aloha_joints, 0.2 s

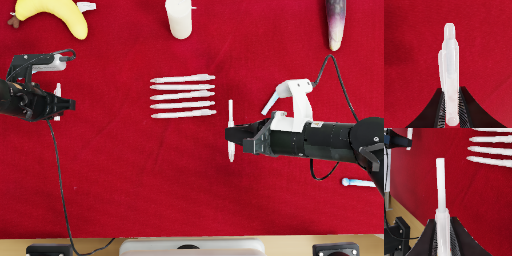R joints 10 91 -49 67 53 -40, 279 -81 209, 11 81 -58, 18 -59 -79, 10. L joints 4 113 -67 -13 53 13, 339 285 69, -5 -21 -98, -3 -98 21, 10. Camera 257 -10 853, 5 0 -100, -2 -100 -1
[0.071, 1.966, -1.166, -0.222, 0.921, 0.231, 0.10, 0.169, 1.595, -0.848, 1.169, 0.931, -0.690, 0.10]

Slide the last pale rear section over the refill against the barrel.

[0.013, 1.936, -1.226, -0.320, 1.001, 0.226, 0.00, 0.169, 1.595, -0.848, 1.169, 0.931, -0.690, 0.00]
